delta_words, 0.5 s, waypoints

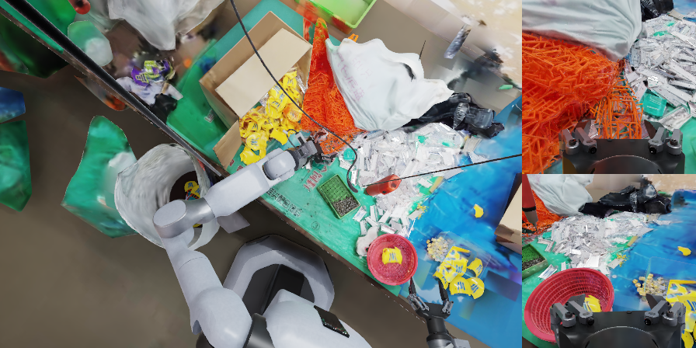R 527 1122 -226, 11 60 79, 99 3 -16, 90. L 258 1231 238, 69 64 34, 45 0 -89, 80. Camera 1256, 0 99 10, 100 0 0

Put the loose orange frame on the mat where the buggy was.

L down 1 tipaway 0 close 52
